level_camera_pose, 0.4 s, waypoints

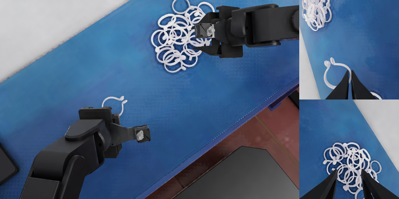R 104 794 353, -68 71 18, -7 -31 95, 40. L -75 824 182, 27 80 54, 12 53 -84, 4. Base. Camera 885, 0 97 26, 100 0 0
R526699338432571518493469595040 L481706296527580554512553416004 B500500500

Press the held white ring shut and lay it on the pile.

R520697330426565516482457588041 L486706298532575558500561421000
